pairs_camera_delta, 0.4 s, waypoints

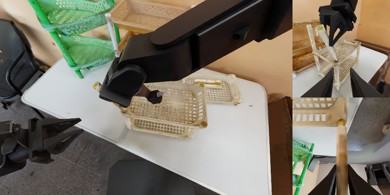R -98 -4 358, -50 35 79, -18 85 -49, 18. L -177 74 334, 90 -36 25, 43 78 -45, 29. Base. Camera 586, 0 -50 -87

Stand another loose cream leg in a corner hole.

R: position x=+1 y=+4 z=+7 rotation rx=-0.1 ry=+0.4 rz=+0.0 grip=-18 | L: position x=+0 y=+0 z=+0 grip=+1 | base forward=+0 left=+0 turn_left=+0.0
